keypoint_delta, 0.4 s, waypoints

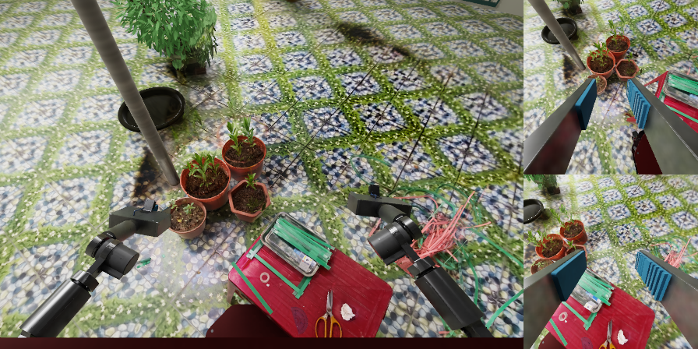R 336 713 431, 6 72 70, 99 3 -11, 57. L -345 766 410, 9 72 69, 98 4 -17, 36. Base. Camera 1187, 0 81 59, 100 0 0

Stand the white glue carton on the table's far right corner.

R420624467530522484515523458 L558615549535520442559519479 B500500500
